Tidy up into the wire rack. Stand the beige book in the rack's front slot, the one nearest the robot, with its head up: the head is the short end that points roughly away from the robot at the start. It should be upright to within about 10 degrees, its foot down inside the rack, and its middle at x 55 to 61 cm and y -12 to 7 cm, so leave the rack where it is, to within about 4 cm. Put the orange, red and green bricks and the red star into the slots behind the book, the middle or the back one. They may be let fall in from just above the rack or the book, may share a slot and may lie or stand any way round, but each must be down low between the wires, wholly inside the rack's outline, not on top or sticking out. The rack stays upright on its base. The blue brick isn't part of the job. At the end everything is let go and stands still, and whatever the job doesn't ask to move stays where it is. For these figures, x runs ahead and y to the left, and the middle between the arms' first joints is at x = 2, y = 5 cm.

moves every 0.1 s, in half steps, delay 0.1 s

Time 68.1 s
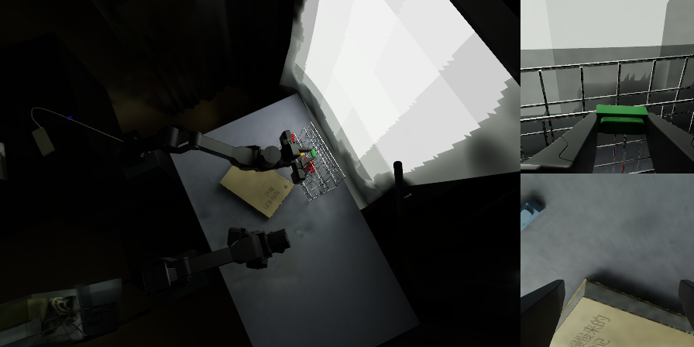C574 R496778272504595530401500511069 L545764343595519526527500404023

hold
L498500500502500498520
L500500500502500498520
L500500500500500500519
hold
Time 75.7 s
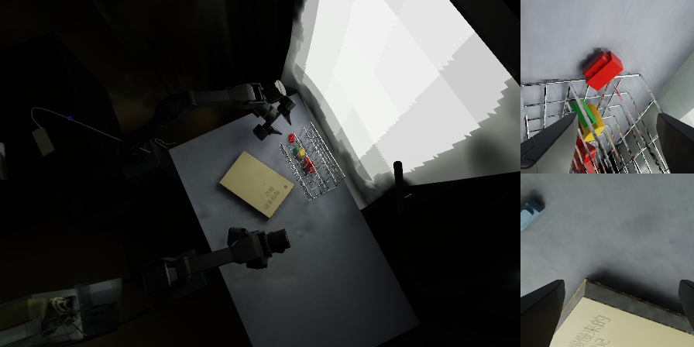C574 R496778272504595530401500511069 L523780373560577478568466565046

L503508503493496504500
L504504501493496504500
L504508501495496503500
L504506501495496503500
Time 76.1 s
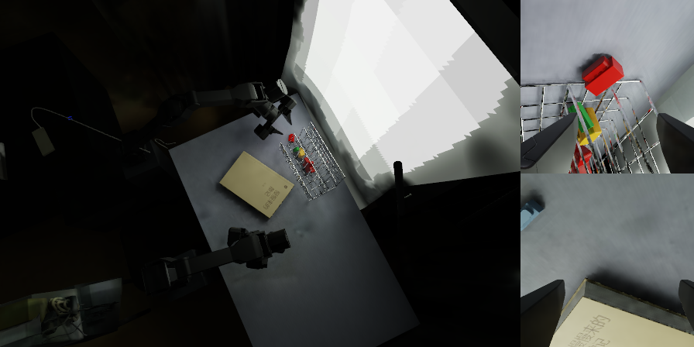C574 R496778272504595530401500511069 L524781373559577476567470568046

L503508503493496504500
L502506502493496504500
L504508501493496504500
L502504502
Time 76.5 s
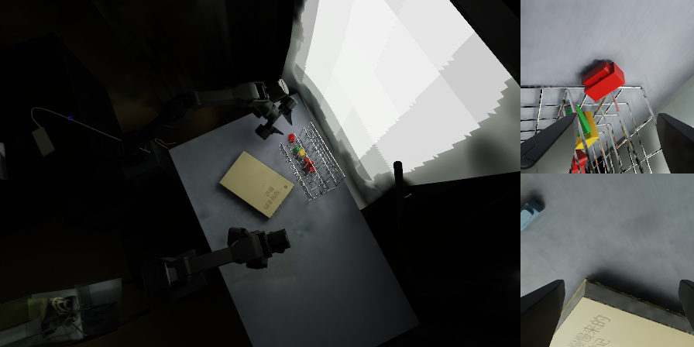C574 R496778272504595530401500511069 L525783374557578475565475572046

hold
hold
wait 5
L503508497496496501500
L507518494494494501500
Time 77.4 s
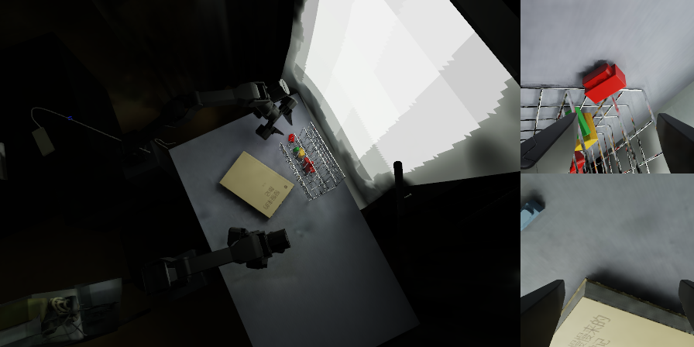C574 R496778272504595530401500511069 L525783374557578474565477573046

L505516495
L504516491496498501500
L505518495496498501500
L505518495497496503500
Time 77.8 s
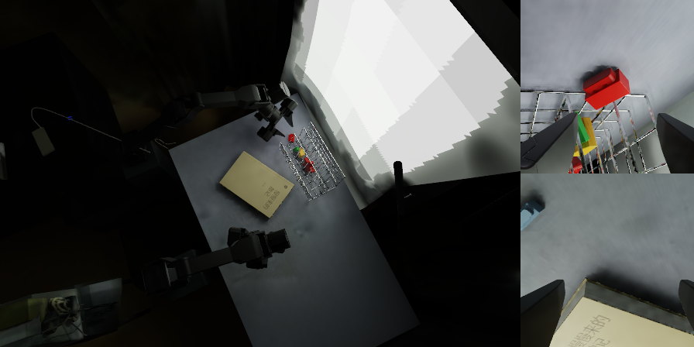C574 R496778272504595530401500511069 L526786373557577473563479575046

L505516495497496503500
L507512494
L505512495496498501500
L505510495
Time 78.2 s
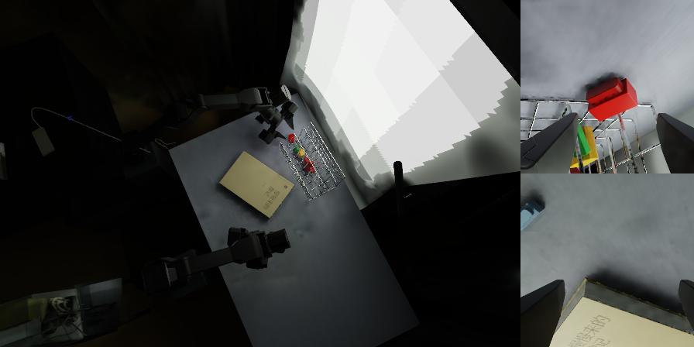C574 R496778272504595530401500511069 L527789372557577473562482577046

L505508497
L505508495
L505510495498498500500
L505510495
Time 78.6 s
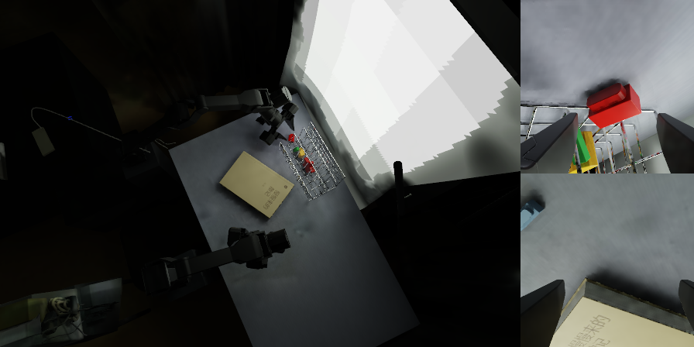C574 R496778272504595530401500511069 L528791371557577472561483577046

L504512499
L504510499
L505508497
L505508495
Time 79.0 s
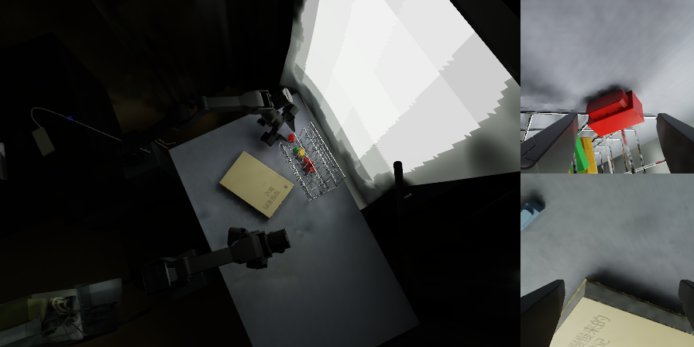C574 R496778272504595530401500511069 L529793371557577472560484578046

L503506497
L504504499
L506506499
L505508497
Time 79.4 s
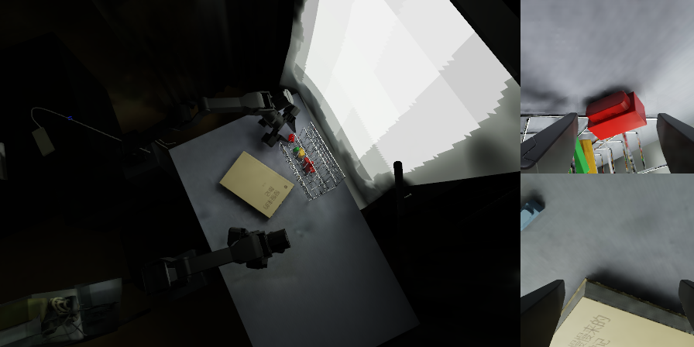C574 R496778272504595530401500511069 L530794370557577472561483578046

L505510497
L503506497
hold
hold
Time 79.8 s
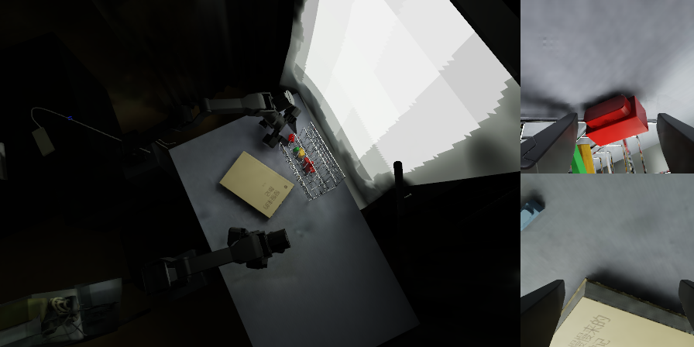C574 R496778272504595530401500511069 L531795370557577472561483578046

hold
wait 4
L500502500500500502460
L500500500500500500460
L500500500500500500468
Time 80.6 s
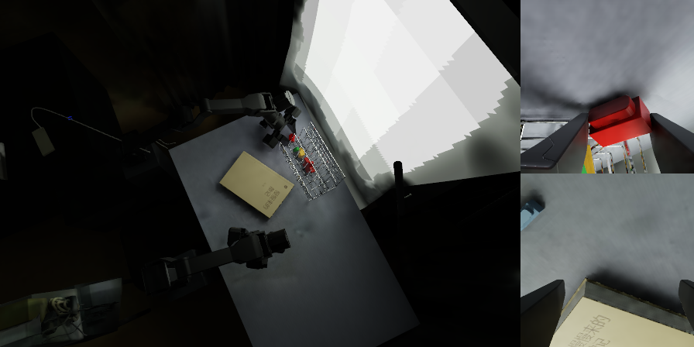C574 R496778272504595530401500511069 L531795370557577472561484578032

L500500500500500500471
L498500502500500500471
L498502502500500500471
L487486507
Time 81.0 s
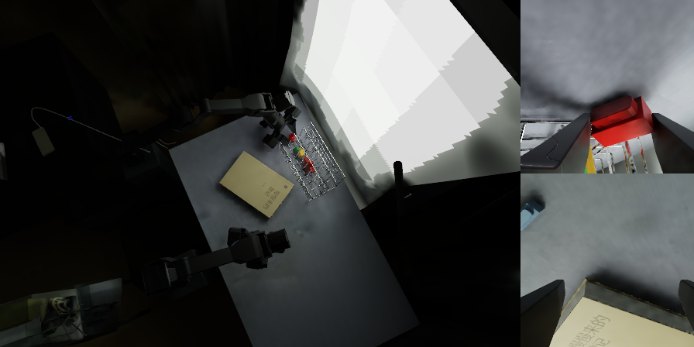C574 R496778272504595530401500511069 L531795370557577472561484578031

L475470509
L470454511507504496490
L469444509515508493490
L473446498522514489490
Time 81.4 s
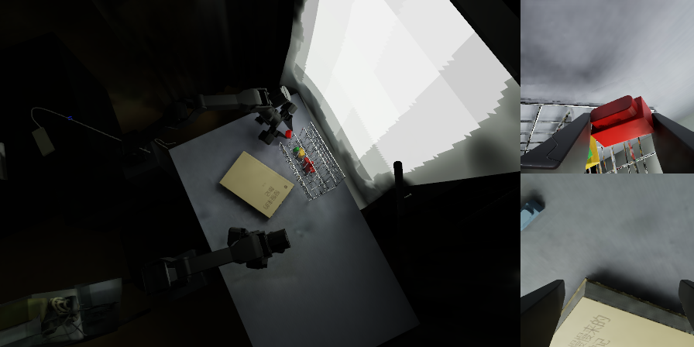C574 R496778272504595530401500511069 L526789372557577473561481577031

L479450490526518486490
L483454487528520486490
L483452487530518487490
L481452490530518487490
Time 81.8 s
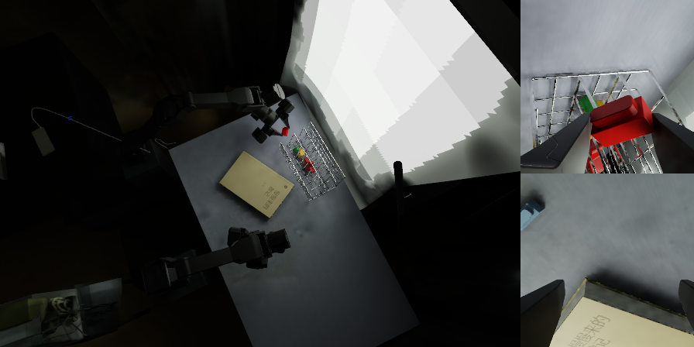C574 R496778272504595530401500511069 L522779370561577479568463564031

L481452490530518487490
L481452490530518487490
L481452490530518487490
L481450488530518487490
